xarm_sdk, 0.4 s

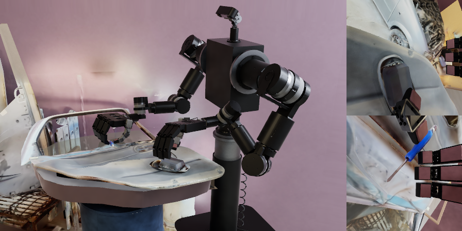R 657 -130 188, 14 92 -35, 99 -16 -3, 21, tips -22 92 161, -34 119 148, -40 133 119, -38 151 93. L 433 267 282, 78 -44 -44, -45 -89 10, 104, tips -29 -94 162, 25 -206 205, 17 -229 179, 17 -247 147. Camera 949 1674 999, -32 -88 -34, -94 34 0
right.set_servo_cartesian([656.9, -129.5, 188.3, -174.8, -69.2, 75.9])
right.set_gripper_position(156)
right.move_thumb(-22.1, 92.3, 161.1)
right.move_index(-33.8, 119.2, 148.4)
right.move_middle(-39.8, 132.7, 118.7)
right.move_ring(-37.7, 151.2, 93.2)
left.set_servo_cartesian([433.1, 266.7, 282.4, 167.7, -63.1, -15.6])
left.set_gripper_position(721)
left.move_thumb(-29.0, -94.5, 161.7)
left.move_index(24.5, -205.6, 204.8)
left.move_middle(17.0, -229.3, 178.9)
left.move_ring(17.1, -246.6, 146.9)

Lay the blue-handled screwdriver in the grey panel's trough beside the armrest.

right.set_servo_cartesian([673.3, 10.7, 170.9, -164.4, -61.1, 70.1])
right.set_gripper_position(148)
right.move_thumb(-22.7, 92.3, 161.0)
right.move_index(-33.9, 119.1, 148.3)
left.set_servo_cartesian([433.2, 266.5, 282.3, 167.6, -63.1, -15.5])
left.move_thumb(-28.9, -94.8, 161.1)
left.move_index(24.4, -205.4, 204.7)
left.move_middle(17.0, -229.5, 179.1)
left.move_ring(17.0, -246.6, 146.9)
